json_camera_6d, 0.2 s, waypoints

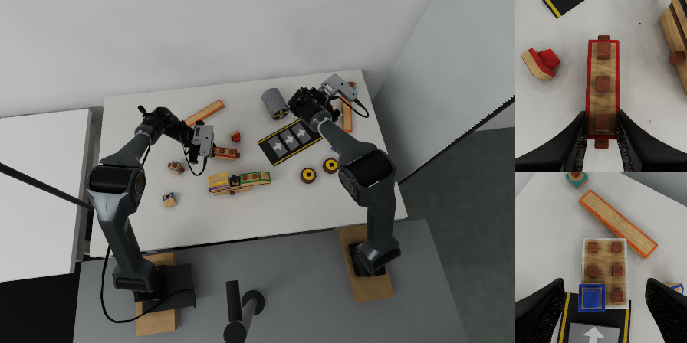R 219 -202 941, 42 3 91, 61 73 -30, 81. L -158 -71 956, 51 33 80, -8 94 -33, 31. Camera 908, -2 -37 -93
{"right": {"position": [0.219, -0.202, 0.941], "rotation": [0.669, -0.684, -0.291, 0.613, 0.729, -0.304], "gripper": 0.081}, "left": {"position": [-0.158, -0.071, 0.956], "rotation": [0.858, -0.104, -0.504, -0.081, 0.940, -0.332], "gripper": 0.031}}

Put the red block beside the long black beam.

{"right": {"position": [0.220, -0.202, 0.942], "rotation": [0.672, -0.680, -0.294, 0.614, 0.733, -0.293], "gripper": 0.081}, "left": {"position": [-0.158, -0.063, 0.966], "rotation": [0.854, -0.117, -0.507, -0.086, 0.929, -0.359], "gripper": 0.000}}
